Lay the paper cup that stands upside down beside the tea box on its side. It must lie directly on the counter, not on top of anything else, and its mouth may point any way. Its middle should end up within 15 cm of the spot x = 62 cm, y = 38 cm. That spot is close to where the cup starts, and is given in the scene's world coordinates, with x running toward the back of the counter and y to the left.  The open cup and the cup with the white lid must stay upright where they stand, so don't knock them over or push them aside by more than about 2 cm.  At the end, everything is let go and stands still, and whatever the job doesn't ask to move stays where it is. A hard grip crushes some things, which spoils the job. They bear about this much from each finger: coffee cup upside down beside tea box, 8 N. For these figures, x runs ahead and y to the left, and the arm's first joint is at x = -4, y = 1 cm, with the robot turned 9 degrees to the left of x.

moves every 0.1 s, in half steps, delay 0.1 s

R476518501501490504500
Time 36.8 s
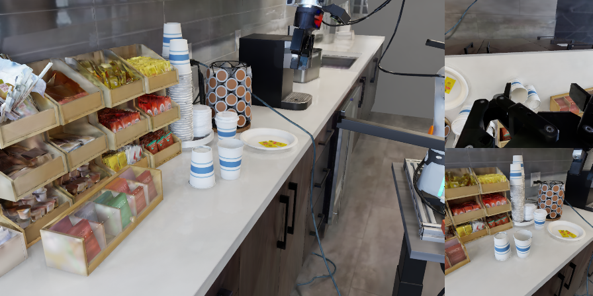C522 R553561538484597483460478411088e683491540

R454538500503480510500
R432554501504472514500
R421566498506468515500
R417570498504466516500
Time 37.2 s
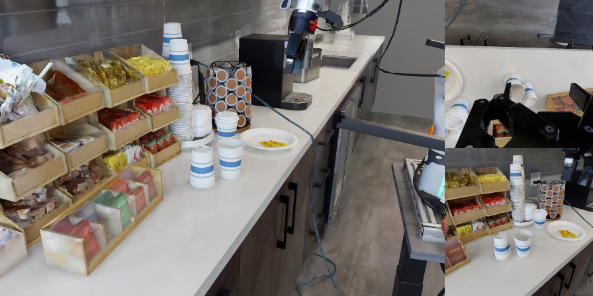C522 R548566539482597483468478408088e679490540

R417566498504464516500
R417562498504464518500
R415558497504464518500
R413554495502464518500
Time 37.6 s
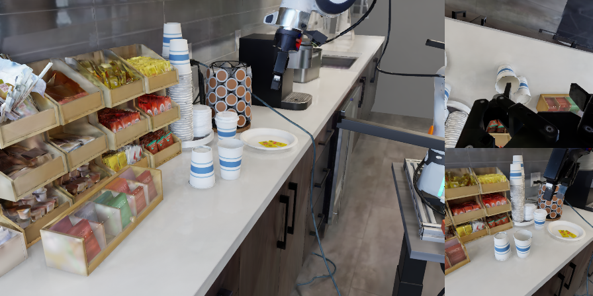C522 R535578540477596484488481403088e667490543

R410554493502464518500
R409554495500464518500
R409556495502466518500
R407556496502466518500
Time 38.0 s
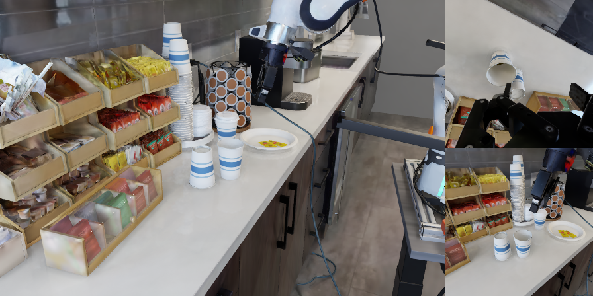C522 R526586539473595482505483402088e658492544

R405556496502464518500
R404556494502464518500
R405556496502464518500
R403556496502466518500
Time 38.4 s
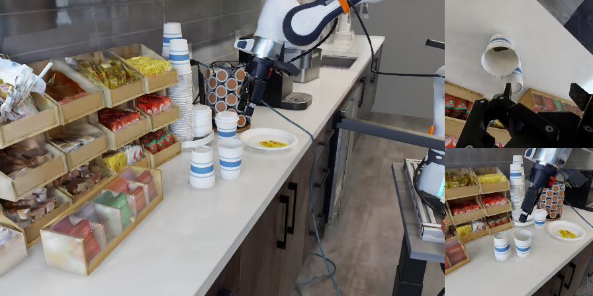C522 R515595539469593479523486404088e646495546

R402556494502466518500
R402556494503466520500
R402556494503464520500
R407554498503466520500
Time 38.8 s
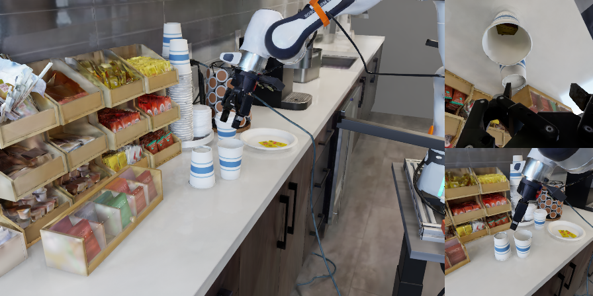C522 R503604539466591476539491409088e634500548

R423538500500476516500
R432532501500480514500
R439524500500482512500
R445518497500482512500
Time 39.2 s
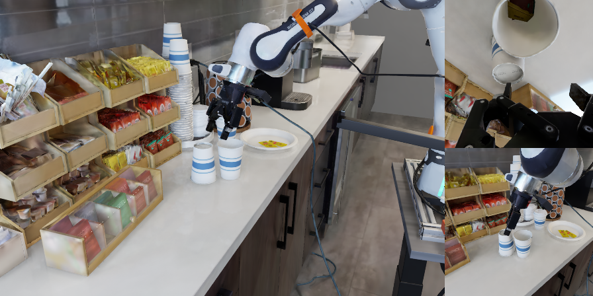C522 R494612539464590473551495414088e625507550

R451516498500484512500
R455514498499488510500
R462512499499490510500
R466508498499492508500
